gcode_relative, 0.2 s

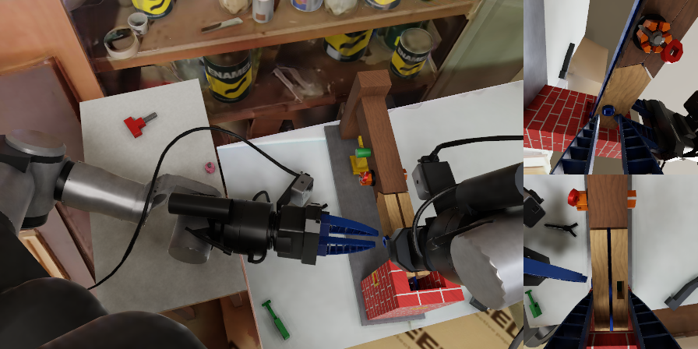R 418 -69 150, 16 22 -96, 76 -65 -2, 40. L 394 -19 124, 59 -80 8, 23 26 94, 25. Camera 152 -21 775, 29 28 -91, 69 -72 0

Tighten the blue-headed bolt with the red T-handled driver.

T1 G91 G1 X0.0 Y0.0 Z0.0 A0.0 B0.0 C0.0 S0.0
T2 G91 G1 X-14.8 Y30.1 Z-1.6 A3.9 B-2.0 C0.4 S24.5
